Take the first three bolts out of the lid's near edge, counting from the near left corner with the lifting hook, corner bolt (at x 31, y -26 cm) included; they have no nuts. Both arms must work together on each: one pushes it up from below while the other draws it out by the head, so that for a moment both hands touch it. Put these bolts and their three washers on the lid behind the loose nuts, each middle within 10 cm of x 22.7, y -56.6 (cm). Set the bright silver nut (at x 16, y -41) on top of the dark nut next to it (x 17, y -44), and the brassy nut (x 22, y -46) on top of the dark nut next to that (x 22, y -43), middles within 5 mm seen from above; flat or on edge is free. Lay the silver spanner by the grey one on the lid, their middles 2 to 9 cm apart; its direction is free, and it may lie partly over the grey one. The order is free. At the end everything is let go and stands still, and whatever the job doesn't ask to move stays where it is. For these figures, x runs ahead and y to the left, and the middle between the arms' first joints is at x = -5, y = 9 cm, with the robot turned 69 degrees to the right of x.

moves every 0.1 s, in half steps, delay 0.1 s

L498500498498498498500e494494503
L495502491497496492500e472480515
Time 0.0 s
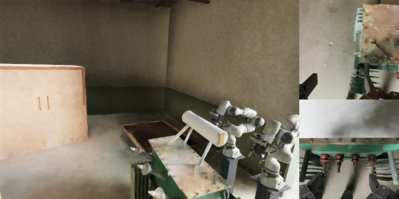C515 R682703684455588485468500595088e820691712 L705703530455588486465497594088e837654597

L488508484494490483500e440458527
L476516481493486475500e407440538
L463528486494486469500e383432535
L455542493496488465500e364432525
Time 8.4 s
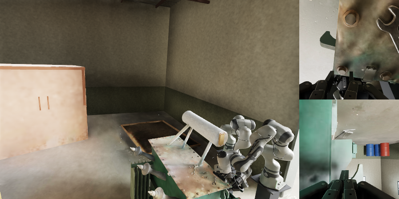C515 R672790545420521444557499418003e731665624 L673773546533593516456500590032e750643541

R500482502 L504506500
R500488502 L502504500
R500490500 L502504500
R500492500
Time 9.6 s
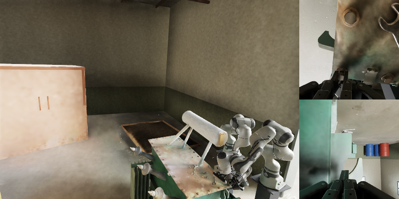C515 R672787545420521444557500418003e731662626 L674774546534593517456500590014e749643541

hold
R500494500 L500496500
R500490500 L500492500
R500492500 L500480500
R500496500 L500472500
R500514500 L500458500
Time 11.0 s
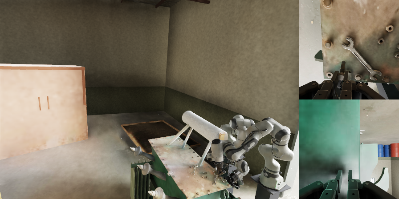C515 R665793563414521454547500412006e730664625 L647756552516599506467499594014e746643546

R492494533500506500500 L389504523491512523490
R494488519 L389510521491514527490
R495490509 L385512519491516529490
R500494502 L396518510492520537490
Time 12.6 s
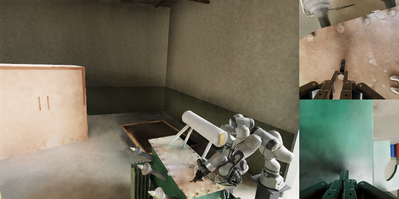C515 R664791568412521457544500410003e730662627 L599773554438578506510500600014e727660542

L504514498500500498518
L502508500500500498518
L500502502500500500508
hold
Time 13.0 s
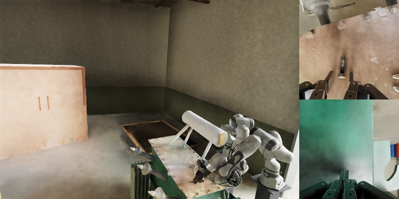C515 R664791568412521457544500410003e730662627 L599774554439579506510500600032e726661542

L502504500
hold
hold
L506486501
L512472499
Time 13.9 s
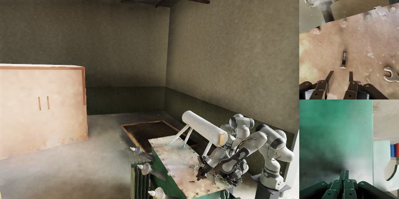C515 R664791568412521457544500410003e730662627 L610763554454589501502500600032e736652540

L580484523503480440500
L575484517505478442500
L579484515509476443500
L584486522510476445500
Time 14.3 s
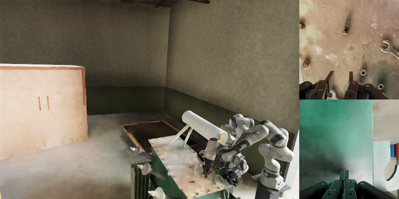C515 R664791568412521457544500410003e730662627 L627760557494600499484501599032e740648544

L596496525514472451500
L604502524513468457500
L602510524512470469500
L596510521508472479500
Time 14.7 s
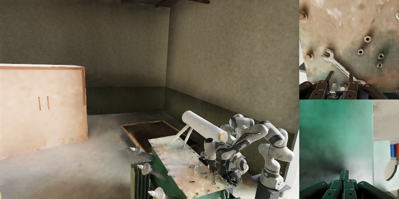C515 R664791568412521457544500410003e730662627 L647760562524597510463500593032e740647544

L580510519508476485500
L570512518508480487500
L547520515507486491500
L535522512505490494500
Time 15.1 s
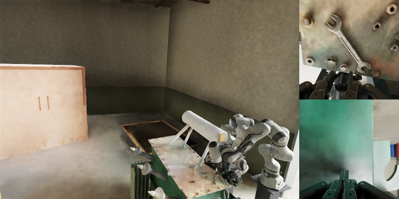C515 R664791568412521457544500410003e730662627 L661763565532593518450500586032e744644545

L515518508
L506512505
L500506502
L500504502
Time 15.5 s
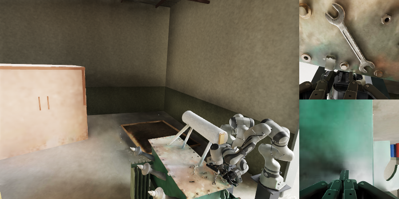C515 R664791568412521457544500410003e730661627 L663766566532593519448500585032e745644545

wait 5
R500494500 L504508502
R500486500 L506514503
R500482500 L509526505
R500484502 L511532507
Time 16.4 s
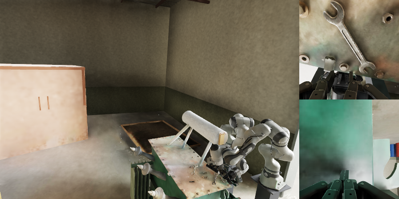C515 R664789567412521457544500410003e730660628 L664769566532593520448500585032e744644544

R500490502 L511530507
R500492502 L509524507
R500492502 L504514502
R500494502 L504510502
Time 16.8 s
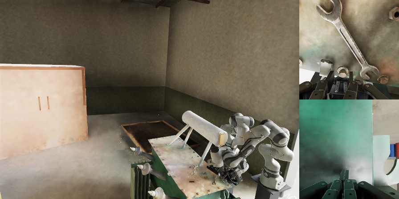C515 R664787567412521456545500410003e730659629 L666773568532593520448500585032e744645544

L502506500500500500469
L502502500500500500469
L500500500500500500472
L500500500500500500483
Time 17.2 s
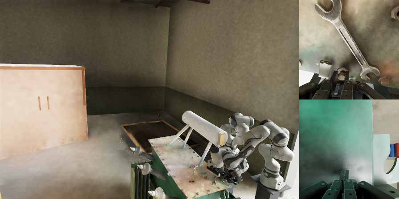C515 R664786567412521456545500410003e730658630 L666774568532593520448500585014e743645543

L500500500500500500486
L500500500500500500486
R500494500 L500496500500500500486
R500490500 L500492500
R500490500 L500480500
R500492500 L500470500
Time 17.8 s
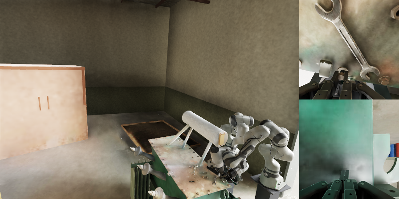C515 R664785567412521457545500410003e730658630 L666773568532593519448500585014e744645544

R500510500 L500456500
R500526502 L502446500
R493542523498508500497 L476430501497506506490
R485548543498514500514 L451420502495510509490
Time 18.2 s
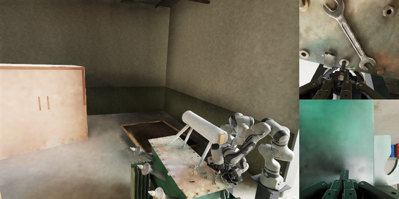C515 R664789569412521458543500410003e730659629 L664763567530594518449500586014e746642547

R481530560500518500500 L413444504490516517490
R479508564500518500500 L391478500487520523490
R479492560500516500492 L377508500489522525490
R484494554500514500486 L379510498491520525490
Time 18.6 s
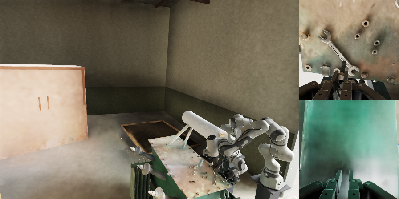C515 R659793582407521470531501405016e728662627 L643756568517598507461500592014e742644549

R487496541498512502488 L378504496489522529490
R490494533498510502500 L379502498488522531490
R496492518 L387512499490524537490
R499490508 L390518493491526541490
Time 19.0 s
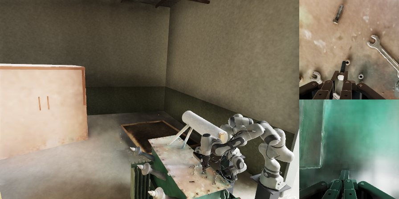C515 R657792589405520476524500403003e728661628 L618757568494600499477500597014e734651547

R500492500 L417524486493526545490
L439526489494526548490
L453526491496526550490
L457526487498524548490
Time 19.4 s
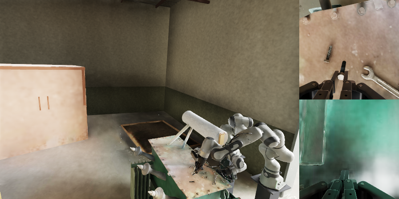C515 R657791590405520476524500403003e728660629 L603762566461592499497500600014e731654545

L461536487501520542490
L464548494502518536490
L478548497502512520490
L486538498501504510490
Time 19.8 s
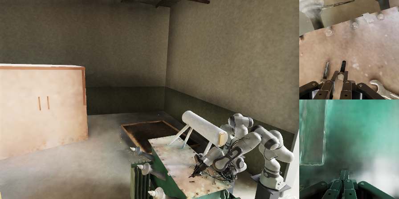C515 R657791590405520476524500403003e728660629 L597771564440580507511499599014e727659544

L492518497
L500516500
L500512500500500498518
L500508498500500498518
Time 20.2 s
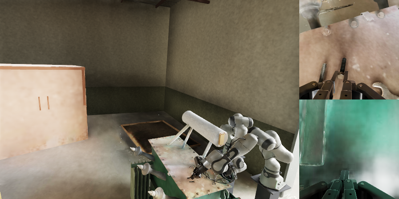C515 R657791589405520476524500403003e728660629 L596773564439579507511500599014e724661546

L500506496500500498518
L498498498500500500508
L498496500
hold
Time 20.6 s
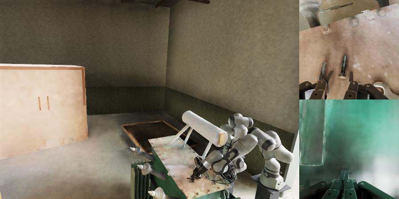C515 R657791589405520476524500403003e728660629 L596774564439579507511499599032e723662545

hold
hold
L504486498
L510476499
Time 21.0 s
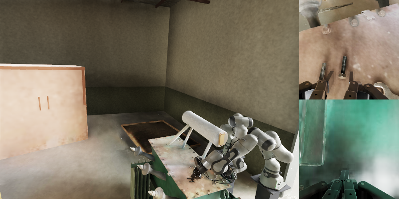C515 R657791589405520476524500403003e728660629 L596774564439579507511499599032e725660545

L534454498499494490500
L555440498499490478500
L574446503497484459500
L580462503498480449500
